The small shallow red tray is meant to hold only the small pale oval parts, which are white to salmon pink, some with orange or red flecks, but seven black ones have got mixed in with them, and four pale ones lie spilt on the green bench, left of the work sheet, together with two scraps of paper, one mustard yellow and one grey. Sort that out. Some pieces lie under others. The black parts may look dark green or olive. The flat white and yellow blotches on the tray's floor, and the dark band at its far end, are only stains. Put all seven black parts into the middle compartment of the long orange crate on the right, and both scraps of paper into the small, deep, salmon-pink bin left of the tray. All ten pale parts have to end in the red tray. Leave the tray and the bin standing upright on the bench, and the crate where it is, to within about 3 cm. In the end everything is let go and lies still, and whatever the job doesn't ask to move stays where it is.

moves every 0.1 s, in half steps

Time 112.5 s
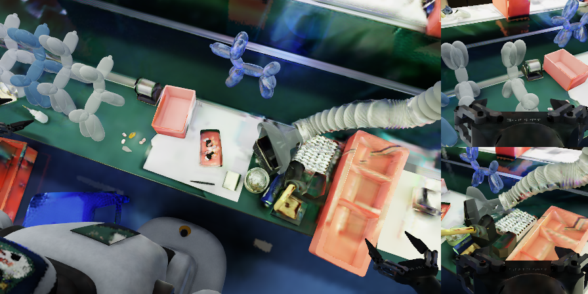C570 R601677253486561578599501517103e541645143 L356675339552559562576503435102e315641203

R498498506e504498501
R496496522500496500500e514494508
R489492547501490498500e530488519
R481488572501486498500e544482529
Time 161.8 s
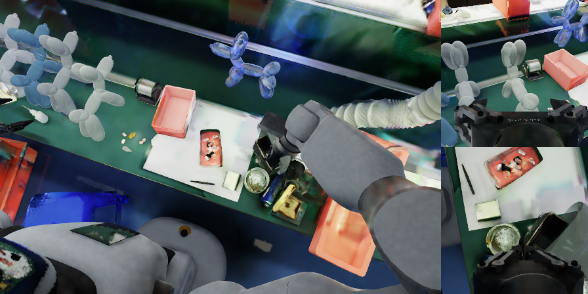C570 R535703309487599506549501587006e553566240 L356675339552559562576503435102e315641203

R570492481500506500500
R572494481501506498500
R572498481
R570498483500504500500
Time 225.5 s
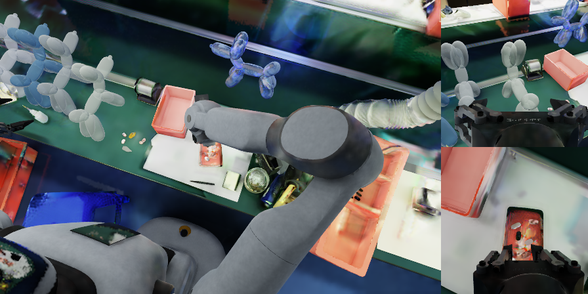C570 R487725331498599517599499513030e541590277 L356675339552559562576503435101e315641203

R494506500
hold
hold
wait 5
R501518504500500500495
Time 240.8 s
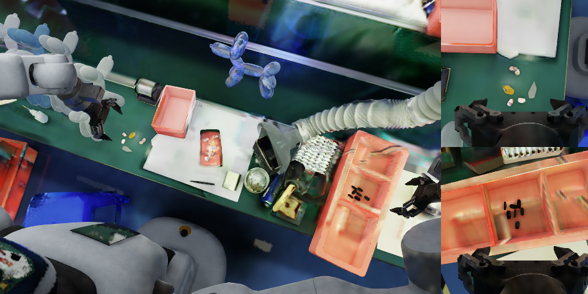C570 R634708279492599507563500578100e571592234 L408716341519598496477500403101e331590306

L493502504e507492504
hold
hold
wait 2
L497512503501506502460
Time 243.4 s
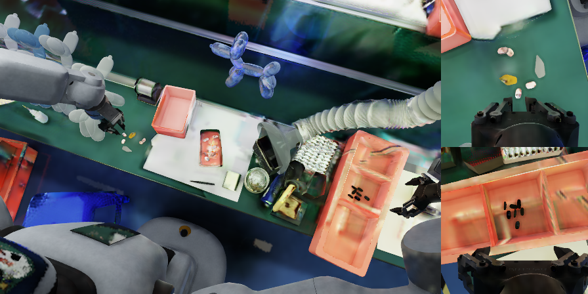C570 R634708279492599507563500578100e571592234 L404737346501600500439500420022e355589322

L500508500
L500510500
L502510501
L502510501
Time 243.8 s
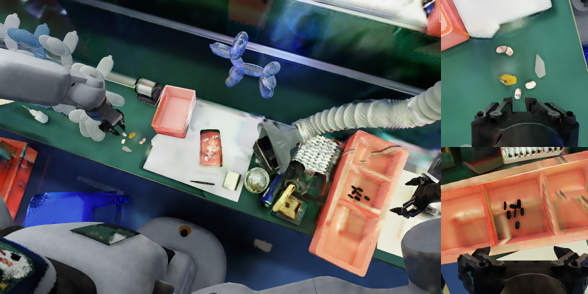C570 R634708279492599507563500578100e571592234 L403739346500600500439500421022e356589322

L502510501
L504510501
L506506502
L506506502
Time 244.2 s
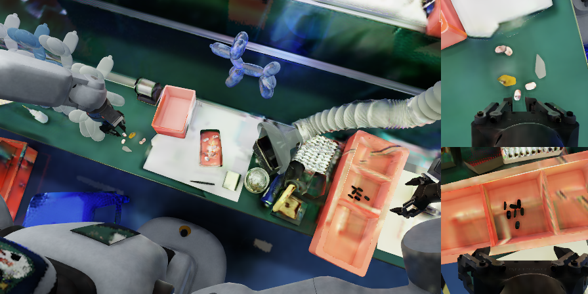C570 R634708279492599507563500578100e571592234 L403741346500600500439500421022e357591323

L503508503
L502508501
L504506501
L504502501
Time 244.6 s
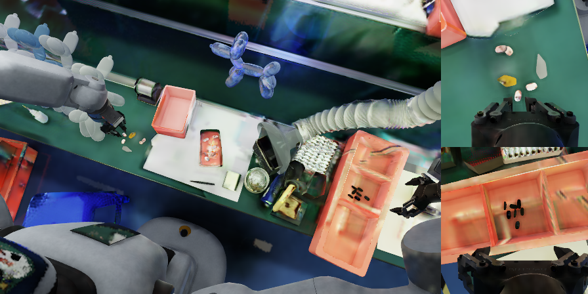C570 R634708279492599507563500578100e571592234 L403742346501600500439500421021e357591324

L504502501
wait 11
L502504501
L502508501
L502506501
L501504498
L501504498
L501504498
L501504498
L501504498
L501504498
L501504498
L501504498
L501504498
L501504498
L501504498
L501504498
L501502498
L501498498
L501498498500500500495
L501500498500500500495
L500500500500500500493
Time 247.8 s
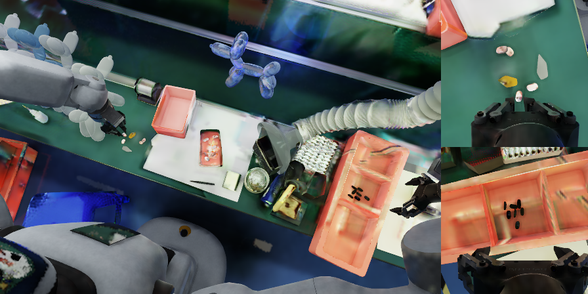C570 R634708279492599507563500578100e571592234 L404742346501600500439500421016e358591324

L500500500500500500493
L500500500500500500494
L500500500500500500495
L500500500500500500495
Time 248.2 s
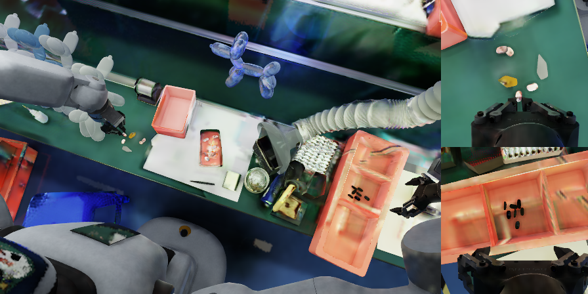C570 R634708279492599507563500578100e571592234 L404742346501600500439500421010e358591324

L500500500500500500495
L500500500500500500495
L500500500500500500495
L500488500500500500506
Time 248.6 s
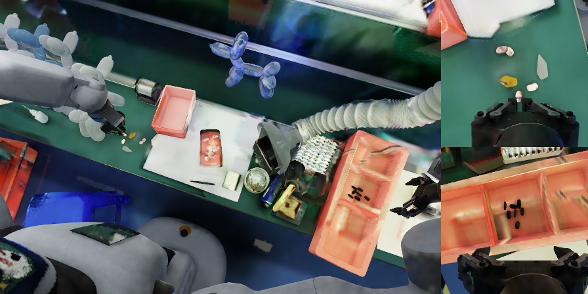C570 R634708279492599507563500578100e571592234 L404742346501600500439500421009e357591324

L500476500
L502470501
L499482498
L499482498500498500500
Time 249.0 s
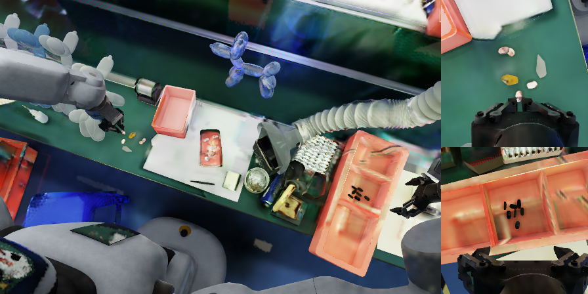C570 R634708279492599507563500578100e571592234 L404737346501600500439501421009e356588322

L496476499498496499500
L499470502
L498470499500496500500
L501478498
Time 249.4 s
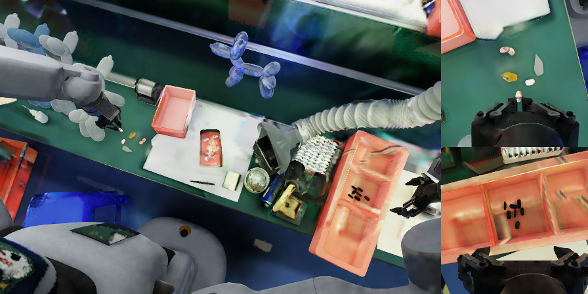C570 R634708279492599507563500578100e571592234 L404731347500600500441500419009e354585319

L498480499500496500500
L496476499500494500500
L498472501500494500500
L498470499500494500500
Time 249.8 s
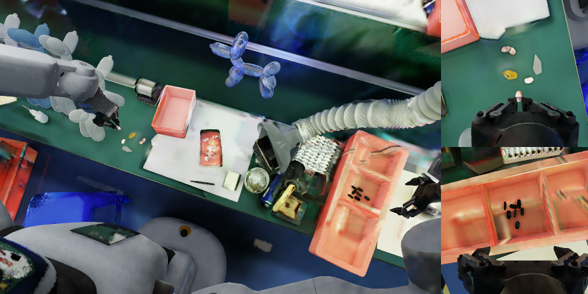C570 R634708279492599507563500578100e571592234 L403726347500600500444500417009e352582317

L498478501
L498480499498496499500
L496476499498494499500
L499470504501494498500
